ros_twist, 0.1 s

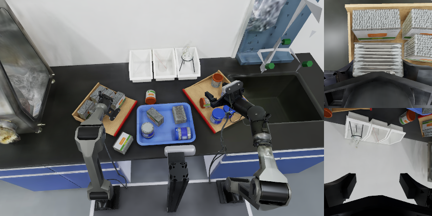R 362 -228 347, 84 43 -32, -46 89 -1, 84. L 447 381 73, 25 43 -87, 88 -48 2, 68. Camera -174 33 1032, 55 -2 -83, -5 -100 -1

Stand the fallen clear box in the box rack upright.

right_twist: {linear: {x: 0.000, y: 0.000, z: 0.000}, angular: {x: 0.00, y: 0.00, z: 0.00}}
right_gripper: {position: 0.085}
left_twist: {linear: {x: 0.001, y: 0.000, z: 0.005}, angular: {x: 0.00, y: 0.00, z: 0.00}}
left_gripper: {position: 0.054}
